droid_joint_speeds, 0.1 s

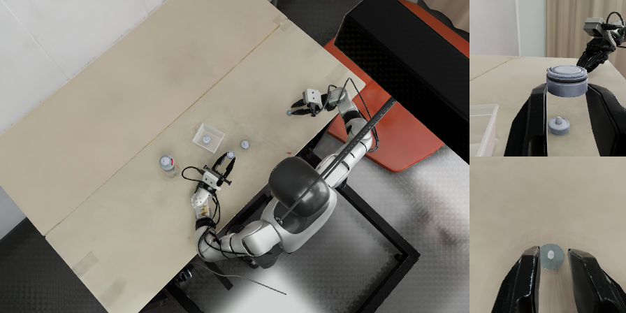R joints -10 -62 13 42 45 -21 71, 257 -290 29, 54 67 -51, 77 -64 -1, 19. L joints -34 46 -64 21 -66 -44 -50, 265 13 92, 22 -95 20, -97 -23 1, 25. Camera -24 255 1392, 21 -19 -96, -67 -74 0

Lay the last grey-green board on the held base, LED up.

[0.00, -0.01, 0.01, 0.00, 0.01, 0.00, 0.00, 0.78, 0.00, 0.00, 0.00, 0.00, 0.00, 0.00, 0.00, 1.00]
